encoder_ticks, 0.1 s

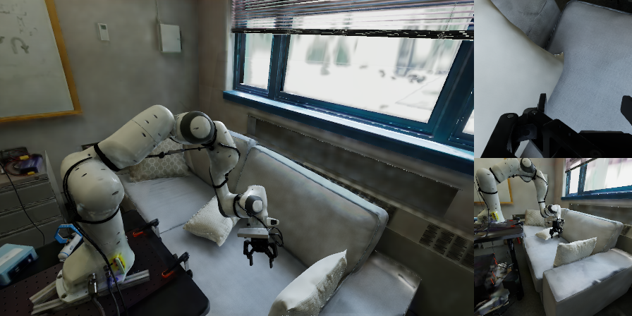R joints 5 59 -23 -106 -22 149 -11, 488 -259 206, -28 -46 -84, -42 85 -33, 88. Camera -69 -669 1050, 61 66 -44, 75 -66 5
2104,2723,1783,839,1802,3747,1918,88

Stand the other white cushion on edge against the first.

2034,2763,1857,880,2013,3697,2100,88
